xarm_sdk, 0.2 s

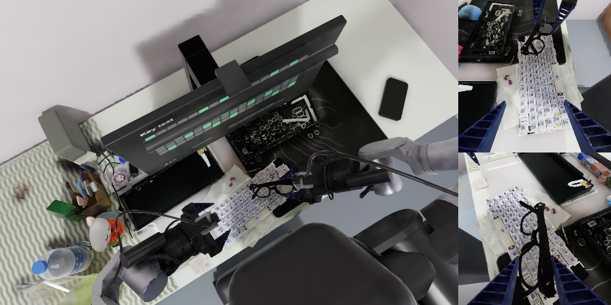R 205 -197 88, 31 70 -65, 91 -41 0, 49. L 226 17 129, 3 -78 -63, -100 -4 -1, 86. Camera 193 6 1014, 20 -12 -97, -52 -85 0
right.set_servo_cartesian([204.9, -196.6, 88.0, -179.7, -49.6, 65.6])
right.set_gripper_position(399)
left.set_servo_cartesian([225.6, 16.5, 128.6, -179.3, -51.2, -88.5])
left.set_gripper_position(709)

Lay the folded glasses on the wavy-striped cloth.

right.set_servo_cartesian([204.2, -169.2, 88.0, -180.1, -50.3, 71.8])
right.set_gripper_position(346)
left.set_servo_cartesian([226.0, 3.6, 129.8, -179.3, -50.7, -93.0])
left.set_gripper_position(697)
